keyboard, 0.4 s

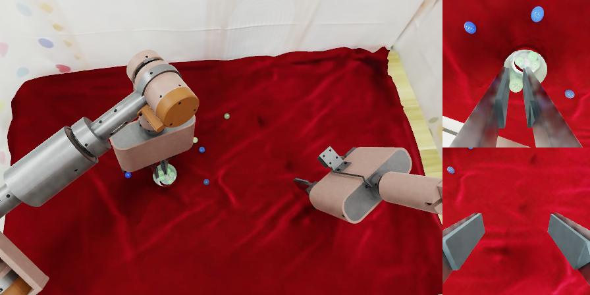R 195 582 184, -31 87 39, 77 -1 64, 67. L -117 633 204, -9 98 -17, 88 16 46, 12. Camera 695, 2 93 38, 100 -2 0

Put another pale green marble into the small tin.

L> d3 f12 s7 x4
